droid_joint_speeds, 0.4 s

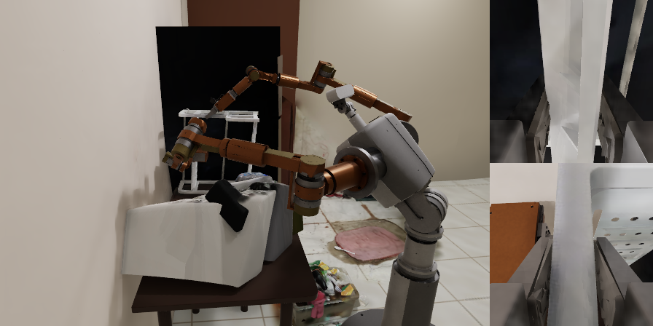R joints 70 87 -11 -35 102 54 17, 978 68 406, 58 49 -65, 59 -80 -7, 16. L joints 128 -59 -123 -55 90 47 -28, 1040 110 254, 59 -81 -1, 81 59 6, 16. Base. Camera -165 1291 779, 57 -75 -34, -80 -60 0

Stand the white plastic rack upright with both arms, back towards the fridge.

[0.28, -0.32, -0.24, -0.81, -0.28, -0.44, 0.69, 1.00, -0.30, 0.00, 0.07, -0.14, 0.04, -0.15, 0.29, 1.00, 0.001, 0.000, 0.001]
